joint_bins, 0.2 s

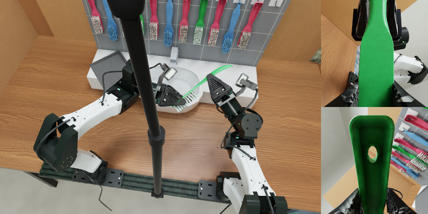R joints 6 51 23 58 -37 78, 269 -128 386, 64 65 41, 61 -11 -78, 26. L joints -28 77 52 15 74 -41, 208 -49 325, -22 -97 -5, -63 10 77, 34. Camera -210 -34 981, 51 7 -86, 13 -99 0

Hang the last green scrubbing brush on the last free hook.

128 128 128 128 128 128 54 128 128 128 128 128 128 148
